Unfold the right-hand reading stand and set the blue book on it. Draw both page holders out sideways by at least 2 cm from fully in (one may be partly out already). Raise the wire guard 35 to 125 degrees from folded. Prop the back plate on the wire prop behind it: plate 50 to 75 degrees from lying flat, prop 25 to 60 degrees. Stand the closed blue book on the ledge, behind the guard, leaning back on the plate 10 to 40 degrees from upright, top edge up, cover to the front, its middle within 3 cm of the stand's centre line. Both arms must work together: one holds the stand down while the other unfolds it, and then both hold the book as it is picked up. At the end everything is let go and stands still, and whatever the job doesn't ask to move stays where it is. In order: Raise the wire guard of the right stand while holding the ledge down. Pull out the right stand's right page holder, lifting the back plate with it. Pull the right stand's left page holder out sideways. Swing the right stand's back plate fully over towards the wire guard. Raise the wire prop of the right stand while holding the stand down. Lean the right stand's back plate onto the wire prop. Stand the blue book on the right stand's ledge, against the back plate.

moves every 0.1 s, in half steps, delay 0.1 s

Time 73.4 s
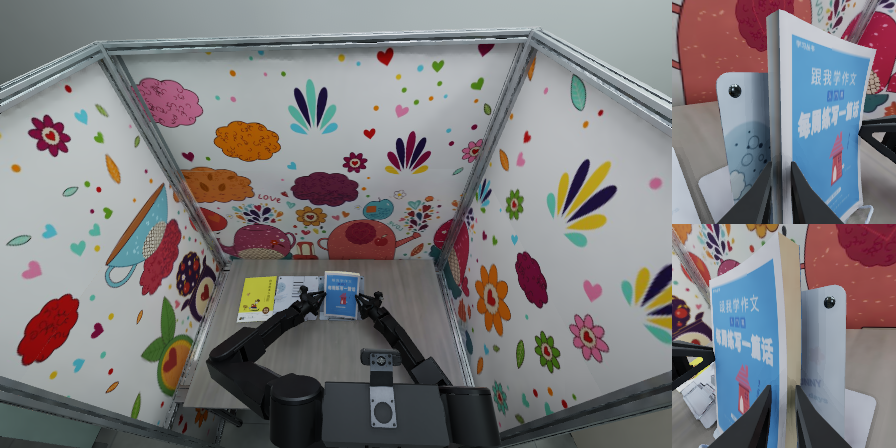C546 R514784409438505578574536556018e590781309 L478783412572514568569470434013e400736330

R486496495 L522498491498504496500
R488496496 L523498490498504496500
R486496495 L522496491501504496500
R486496495 L523496490501504496500
R486496495 L523496490499506494500
R488496496 L523496490498506496500
R486496495 L522496491
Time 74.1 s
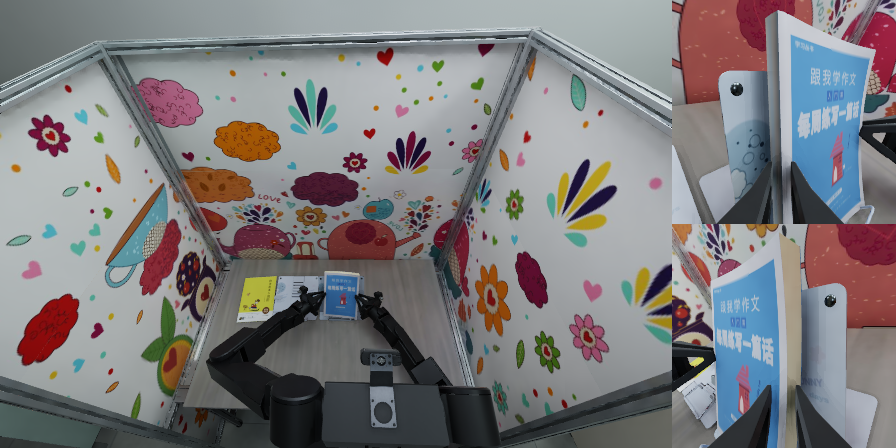C546 R514785409438505578574536556018e590781309 L478784412572513568569470434013e400736330

R486496495 L520494493
R495494494500498503507 L513492493501504496514
R505494491499498502507 L506490489501504496505
R518492483499498502511 L489490484500502497507
R533488480502500501507 L474490478
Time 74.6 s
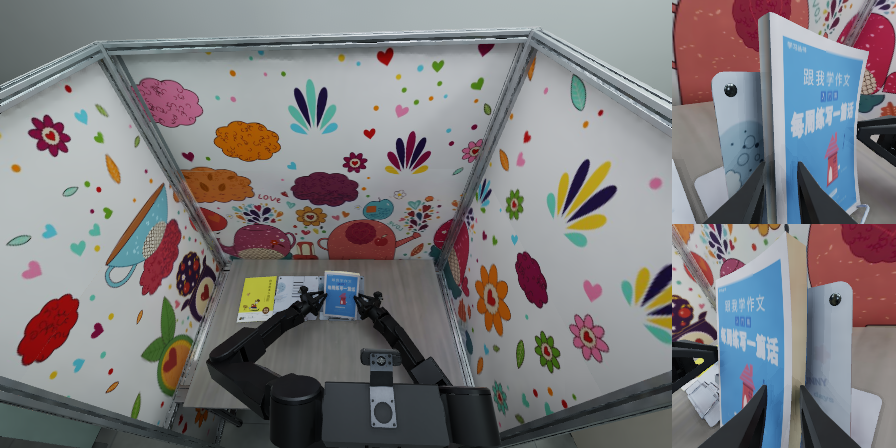C546 R513784408437506577573538557026e590781308 L478783411573513567567469433023e400736329

R547490468 L462490464
R558494467502504497500 L455492463
R560500468501506496500 L451494465
R557508486499508494500 L455502483499494504500
R555508491499506494500 L459502488499494504500
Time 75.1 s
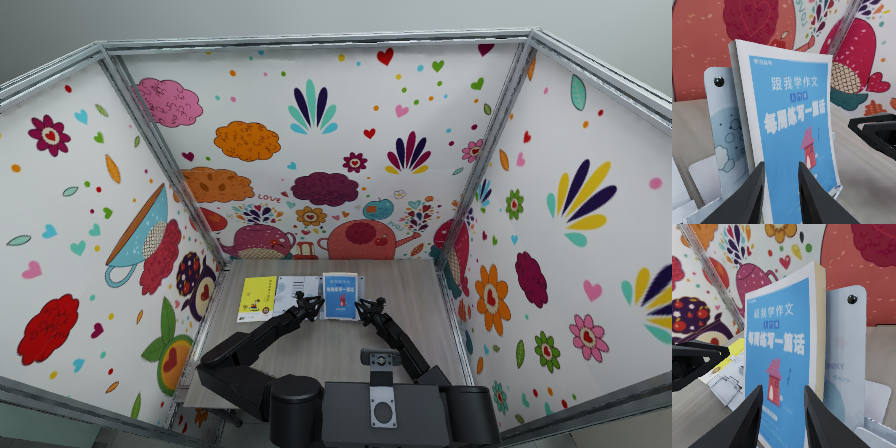C546 R515781399434503575570539560031e594782302 L476780403575511565564468430025e396733325

R552508492499506494500 L461500488500494503500
R556510490499508494500 L455502486499494504500
R552514492498508493500 L456504489498494506500
R549512495499506494500 L460502492499494504500
R549510495499506494500 L462502491499496504500
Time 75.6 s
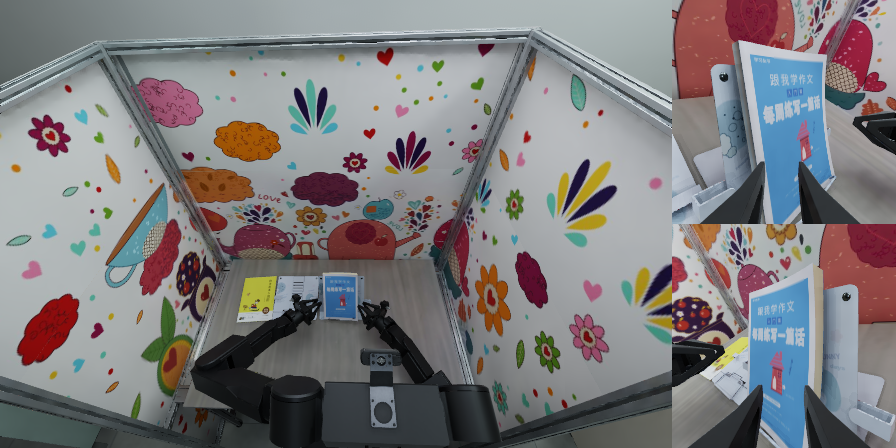C546 R517780395434503575570539560031e596782298 L473780399575510565564468431025e393730322

R552512495498508493500 L460504492499494504500
R548512494498506493500 L459502494499494504500
R543512500499506494500 L465504496498496506500
R542512507500506493500 L469504501499494504500
R540514508499506494500 L470504502499494504500
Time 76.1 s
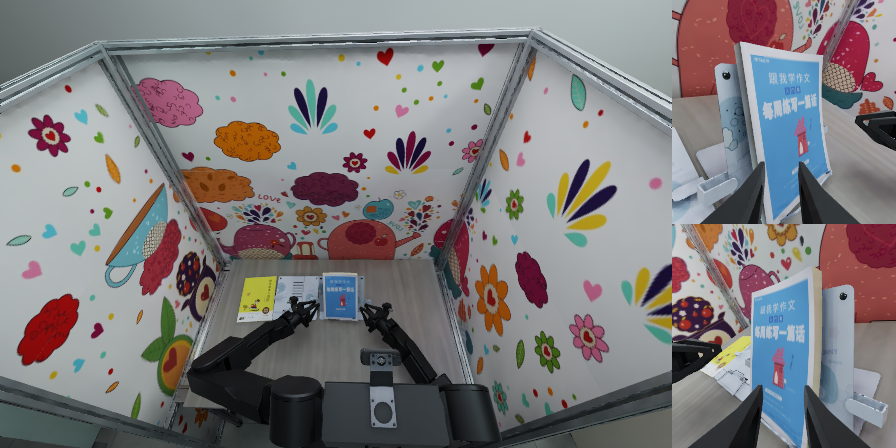C546 R519779393434503575570539560031e598782295 L471779397575510565564468430025e392729320

R540516508498508493500 L472506504499494504500
R541516509498508493500 L472506504499494504500
R530510503499504494500 L472506504499494504500
R514504501 L475504503499496504500
R504502501 L484504505
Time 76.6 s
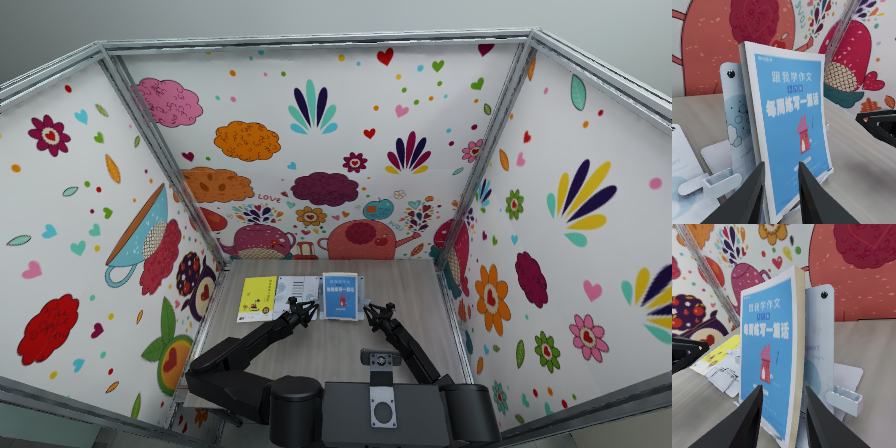C546 R524781394436505577572538558031e601781295 L469779397575511565565468431025e391728320

L492502504
L495502504
L495502504
L496502502
L496502502
hold
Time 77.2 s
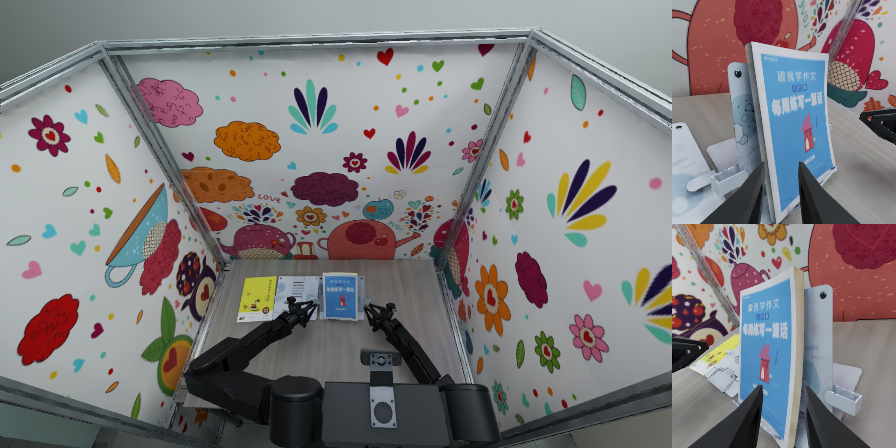C546 R524781394436505577572537558031e601781295 L468779397574512566566469432025e391728319

hold
hold
hold
hold
hold
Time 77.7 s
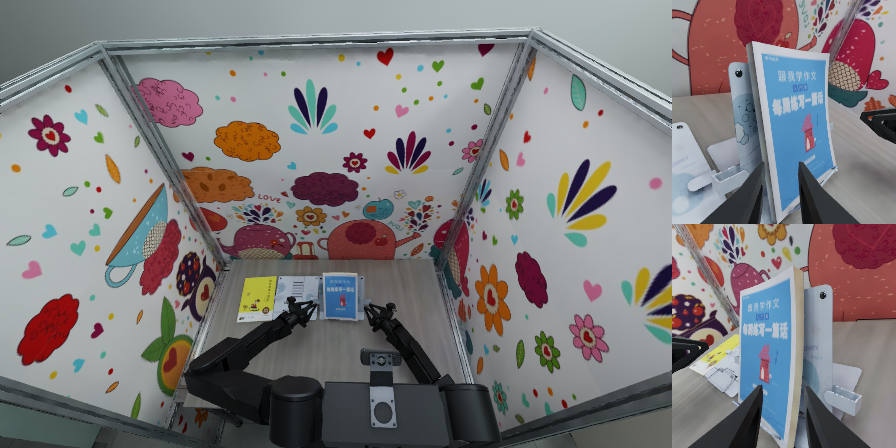C546 R524781394436505577572537558031e601781295 L468780397574512566566469432025e391728319

hold
hold
hold
hold
hold
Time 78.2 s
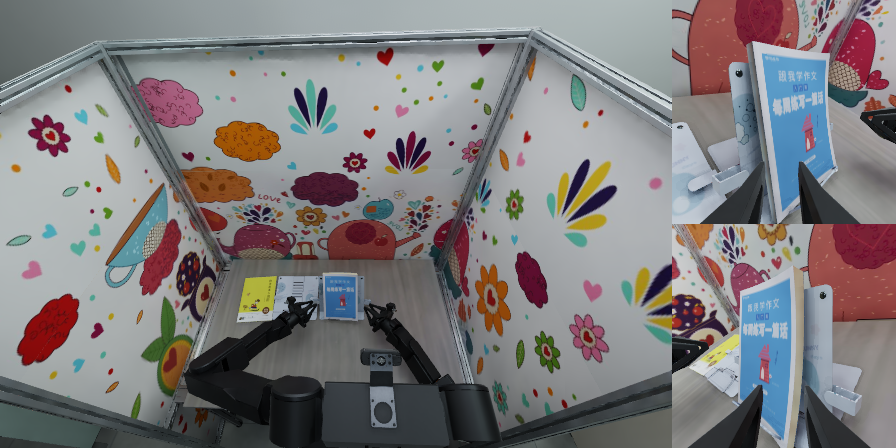C546 R524781394436505577572537558031e601781295 L468780397574512566566469432025e391728319

hold
hold
hold
hold
hold
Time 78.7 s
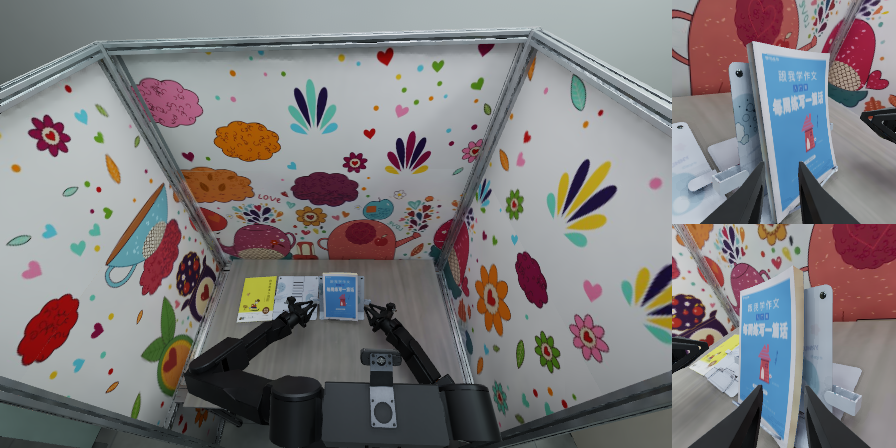C546 R524781394436505577572537558031e601781295 L468780397574512566566469432025e391728319

done
